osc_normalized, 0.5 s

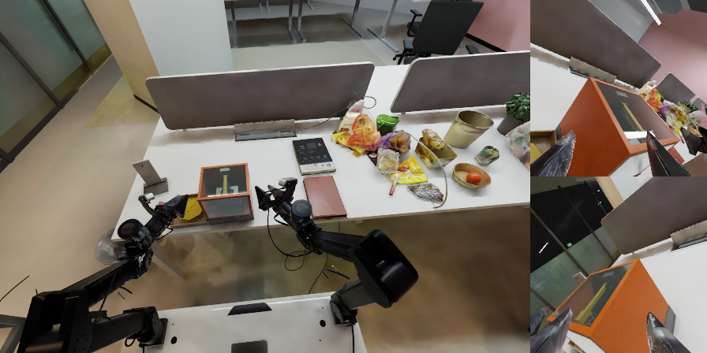R 372 -83 214, 83 56 3, 47 -66 -59, 64. L 364 211 213, 85 -53 3, -44 -68 58, 64. Camera -89 -68 831, 64 -3 -77, -9 -100 -3

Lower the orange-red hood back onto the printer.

done
